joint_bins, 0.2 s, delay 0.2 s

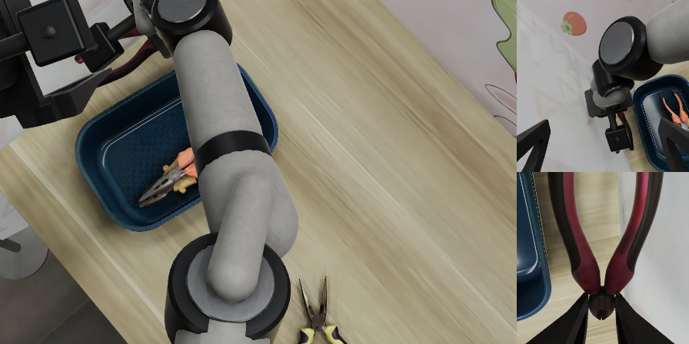R joints -65 -34 -85 -36 -23 -16 -58, 389 312 104, 7 19 -98, 11 97 19, 22. L joints -139 107 -118 -141 76 47 9, 279 255 371, 79 2 -61, -30 -85 -43, 89. Camera 218 -56 1017, 14 16 -98, 75 -66 0

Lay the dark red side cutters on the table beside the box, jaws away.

137 123 129 140 118 124 131 0 128 128 128 128 128 128 128 253
